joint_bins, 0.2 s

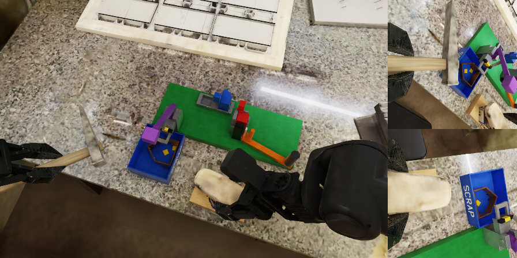R joints 101 -140 -88 -120 -82 54 -11, 354 18 79, 14 48 -87, 96 -26 1, 63. L joints -19 122 -67 -120 64 -15 -26, 299 401 140, 41 -49 -77, -77 -64 0, 25. Camera 168 42 796, 41 12 -90, 27 -96 0

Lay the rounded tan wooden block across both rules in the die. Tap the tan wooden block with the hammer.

128 128 129 131 133 127 135 59 128 128 128 128 128 128 128 0
